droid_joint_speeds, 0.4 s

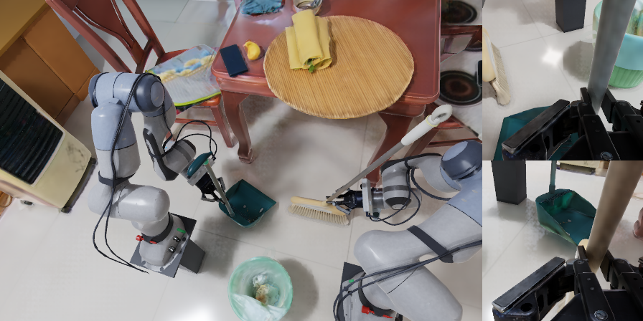R joints -35 68 23 -120 52 128 1, 355 -204 227, -15 95 -28, 97 20 14, 19. L joints 9 36 -6 -151 -68 128 6, 208 225 310, -32 -79 -52, -93 38 0, 19. Camera -182 -162 1498, 43 27 -86, 30 -94 -15

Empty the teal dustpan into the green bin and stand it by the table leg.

[-0.03, -0.19, 0.02, -0.20, -0.02, -0.02, 0.00, 1.00, 0.00, 0.00, 0.00, 0.00, 0.00, 0.00, 0.00, 1.00]
